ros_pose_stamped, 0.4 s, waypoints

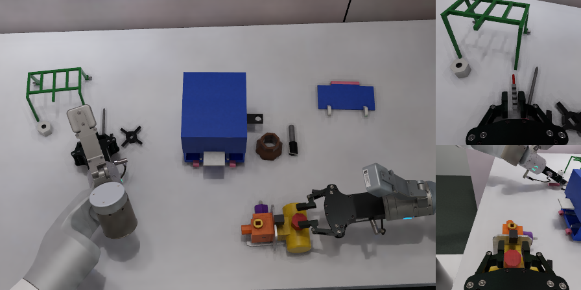R 435 -202 98, 3 97 -26, 100 -3 0, 24. L 663 184 16, 83 26 -50, 30 -96 0, 15. Camera 114 -25 1039, 45 -4 -89, -9 -100 0
right_pose: {position: {x: 0.4351, y: -0.2025, z: 0.0984}, orientation: {x: -0.568, y: -0.553, z: -0.439, w: 0.423}}
right_gripper: {position: 0.0242}
left_pose: {position: {x: 0.6634, y: 0.1841, z: 0.0157}, orientation: {x: -0.855, y: -0.130, z: -0.496, w: 0.074}}
left_gripper: {position: 0.0148}

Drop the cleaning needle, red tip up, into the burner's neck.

right_gripper: {position: 0.0244}
left_pose: {position: {x: 0.6653, y: 0.1830, z: 0.0157}, orientation: {x: -0.856, y: -0.129, z: -0.496, w: 0.073}}
left_gripper: {position: 0.0000}
